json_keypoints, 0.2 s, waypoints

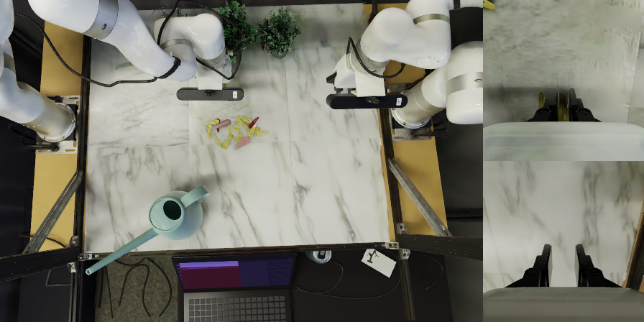R 31 -304 126, 0 0 -100, -1 -100 0, 25. L 103 54 22, 0 0 -100, 4 100 0, 11. Camera -310 -8 967, 17 -1 -98, -4 -100 0
{"right": {"points": [30.7, -303.3, 246.1, 31.1, -281.1, 126.1, 30.8, -326.1, 126.2]}, "left": {"points": [102.8, 53.6, 142.3, 103.4, 69.1, 22.3, 102.1, 38.5, 22.3]}}

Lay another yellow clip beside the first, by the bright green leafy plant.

{"right": {"points": [30.2, -302.9, 246.6, 30.5, -280.9, 126.6, 30.3, -325.1, 126.6]}, "left": {"points": [103.6, 53.1, 134.9, 104.4, 72.0, 14.9, 102.9, 34.6, 14.8]}}
